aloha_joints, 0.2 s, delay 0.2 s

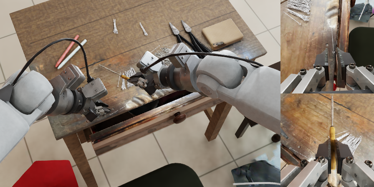R joints 37 64 -84 72 95 -26 -13, 686 59 70, 41 59 -70, 82 -58 0, 9. L joints -52 -52 104 -78 -83 24 35, 619 132 38, 24 -46 -86, -89 -46 -1, 12. Camera 180 83 937, 47 -5 -88, -10 -100 0
[-0.901, -0.907, 1.812, -1.367, -1.457, 0.425, 0.618, 0.12, 0.651, 1.115, -1.458, 1.257, 1.660, -0.445, -0.235, 0.09]

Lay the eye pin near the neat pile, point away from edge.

[-0.879, -0.966, 1.846, -1.335, -1.505, 0.386, 0.594, 0.12, 0.651, 1.115, -1.458, 1.257, 1.660, -0.445, -0.235, 0.00]
